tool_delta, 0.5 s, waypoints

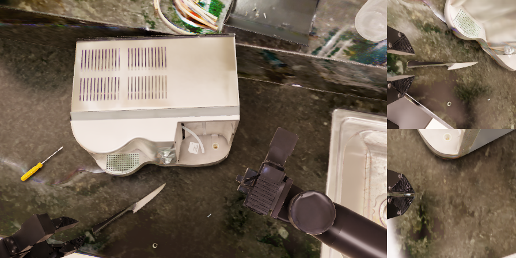R 146 1029 169, 4 99 16, 89 4 -45, 3. L -279 1025 62, 47 83 28, 52 -1 -85, 34. Camera 1138, 0 96 30, 100 0 0

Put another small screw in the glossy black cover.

R650457397516550471497 L500500500500500500501
